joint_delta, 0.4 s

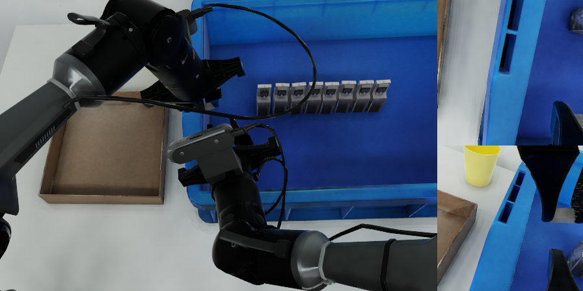R joints 76 107 -58 89 -58 -67, 283 36 166, 93 14 -35, 24 -94 25, 29. L joints -34 100 -88 -4 66 -47, 324 60 182, 21 -20 -96, 20 -95 24, 15. Camera -19 -1 715, 45 7 -89, 3 -100 -6

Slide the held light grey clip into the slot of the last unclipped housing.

R490507483494502487501 L489501488505498482496
